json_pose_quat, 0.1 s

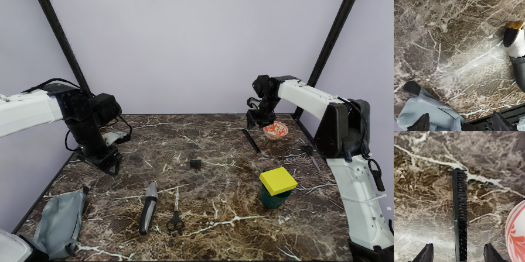R 520 -258 88, 27 7 -96, 19 -98 -2, 50. L 240 281 152, -1 1 -100, -45 -89 0, 63. Camera -88 1 581, 76 0 -65, 0 -100 -1
{"right": {"position": [0.520, -0.258, 0.088], "rotation": [0.025, -0.985, -0.091, -0.141], "gripper": 0.050}, "left": {"position": [0.240, 0.281, 0.152], "rotation": [0.003, -0.973, 0.231, 0.004], "gripper": 0.063}}

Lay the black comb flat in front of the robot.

{"right": {"position": [0.512, -0.256, 0.075], "rotation": [0.012, -0.988, -0.107, -0.110]}, "left": {"gripper": 0.064}}
